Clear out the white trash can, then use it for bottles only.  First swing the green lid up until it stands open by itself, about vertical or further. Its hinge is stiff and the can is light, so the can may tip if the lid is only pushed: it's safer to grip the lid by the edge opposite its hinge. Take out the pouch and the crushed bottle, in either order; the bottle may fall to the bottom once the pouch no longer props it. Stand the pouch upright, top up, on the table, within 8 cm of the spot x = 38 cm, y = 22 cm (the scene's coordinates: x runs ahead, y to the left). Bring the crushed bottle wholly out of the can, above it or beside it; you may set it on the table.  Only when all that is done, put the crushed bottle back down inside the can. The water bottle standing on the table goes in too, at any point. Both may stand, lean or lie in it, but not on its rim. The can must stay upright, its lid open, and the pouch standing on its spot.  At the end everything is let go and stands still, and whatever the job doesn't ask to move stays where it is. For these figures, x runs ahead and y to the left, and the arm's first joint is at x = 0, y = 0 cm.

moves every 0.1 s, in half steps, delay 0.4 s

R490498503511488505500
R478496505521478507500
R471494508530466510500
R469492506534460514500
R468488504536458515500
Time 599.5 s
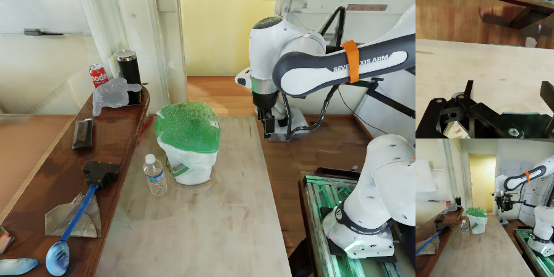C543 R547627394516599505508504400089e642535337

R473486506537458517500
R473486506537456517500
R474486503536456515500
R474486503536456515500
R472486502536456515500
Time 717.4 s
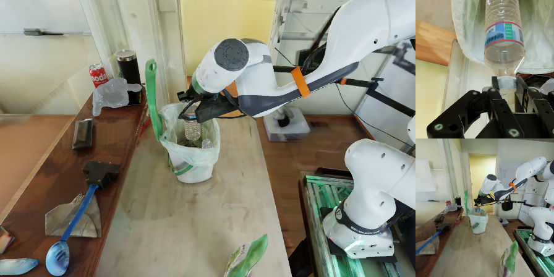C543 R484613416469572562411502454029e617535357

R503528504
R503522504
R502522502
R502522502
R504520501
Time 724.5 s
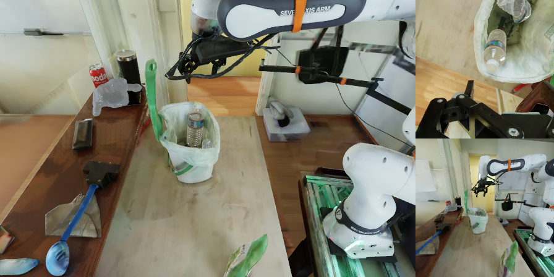C543 R493591413489597520410499456088e614537362

done
